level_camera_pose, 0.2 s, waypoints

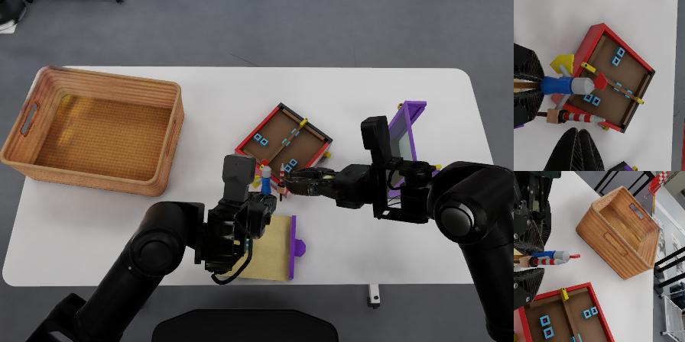R 83 709 280, -76 57 32, 62 48 61, 20. L 32 770 260, 31 78 55, 95 -20 -25, 9. Camera 872, 2 92 39, 100 -2 0
R521677320424557532562548561020 L508693315531578555595480475009

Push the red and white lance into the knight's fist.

R526675318424557532562548561020 L508693315531578555595480475000
